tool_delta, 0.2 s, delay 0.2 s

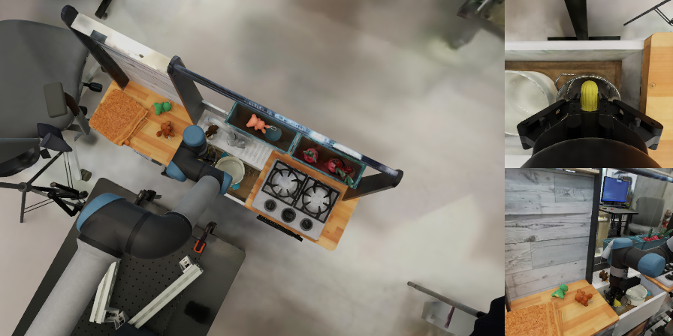R -220 1506 221, -6 99 -13, -89 1 47, 30. Camera 1615, 0 99 12, 100 0 0

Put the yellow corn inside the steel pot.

R499498502499500500470
